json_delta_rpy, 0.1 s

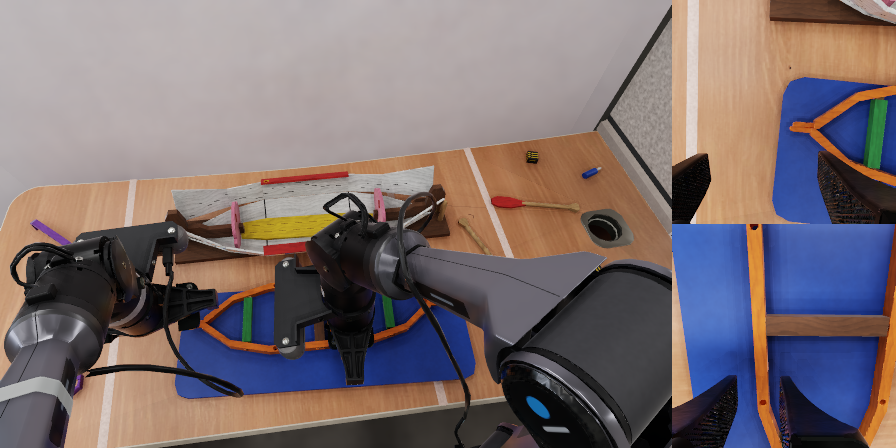R 197 -38 44, 0 -1 -100, 100 -7 0, 27. L 228 201 88, 24 5 -97, 7 -100 -4, 69. Camera -31 6 646, 56 -7 -83, -12 -99 0

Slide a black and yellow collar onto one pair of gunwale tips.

{"right": {"position": {"x": 4.0, "y": -18.4, "z": 2.2}, "rotation": {"roll": 0.1, "pitch": -0.2, "yaw": -8.0}, "grip": 0.31}, "left": {"grip": 0.70}}
